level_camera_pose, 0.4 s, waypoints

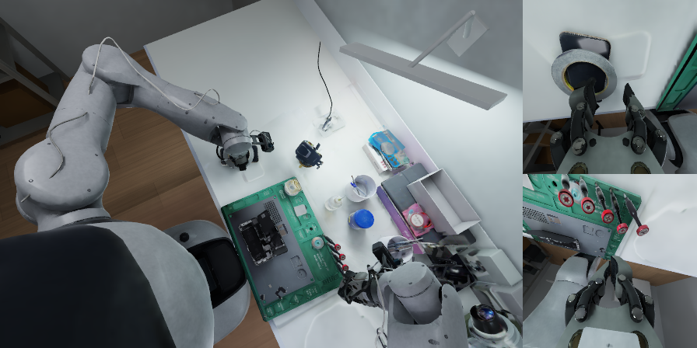R 220 732 -103, -31 95 -5, 60 15 -78, 0. L -74 870 296, 0 100 0, 29 0 -96, 44. Camera 911, 0 96 28, 100 0 0
R555683224469595495560515422000 L481717324500600500529500404044

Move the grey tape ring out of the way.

R545687235469595495561515422000 L481722324500600500529500404044
